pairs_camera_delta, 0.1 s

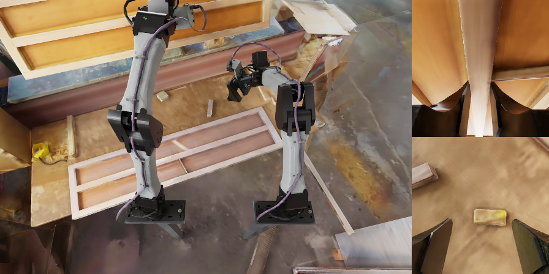R 126 -210 1047, -67 1 74, 47 -77 44, 79. L -194 -376 717, -30 -53 80, 13 80 58, 24. Camera 856, 0 -48 -88

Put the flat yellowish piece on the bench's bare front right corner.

R: position x=-1 y=-1 z=-1 rotation rx=+0.1 ry=-0.2 rz=-0.1 grip=-1 | L: rotation rx=+0.0 ry=+0.0 rz=+0.1 grip=-24
